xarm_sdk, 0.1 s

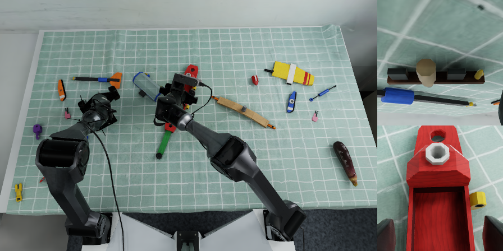R 491 11 54, 69 -24 -69, -34 -94 -1, 65. L 469 346 36, 61 38 -70, -51 86 2, 94. Camera 6 0 928, 36 -1 -93, -2 -100 0
right.set_servo_cartesian([490.9, 11.2, 54.1, -179.2, -46.6, -20.2])
right.set_gripper_position(534)
left.set_servo_cartesian([469.5, 346.1, 36.4, 178.5, 45.5, -150.3])
left.set_gripper_position(778)

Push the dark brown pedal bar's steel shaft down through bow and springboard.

right.set_servo_cartesian([490.9, 11.1, 54.0, -179.2, -46.6, -20.2])
left.set_servo_cartesian([477.4, 349.3, 26.3, 179.2, 45.1, -150.4])
